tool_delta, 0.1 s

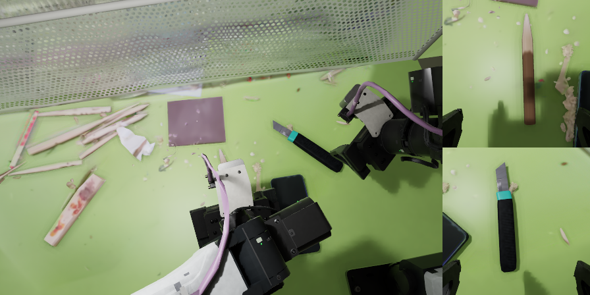R 248 575 203, -35 88 32, 66 -2 75, 90. L 19 582 71, -12 88 45, 97 0 26, 90. Camera 708, 0 95 30, 100 0 0

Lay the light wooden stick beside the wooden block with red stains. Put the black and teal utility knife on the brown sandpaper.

R500492508505501497500 L500509501502503499500
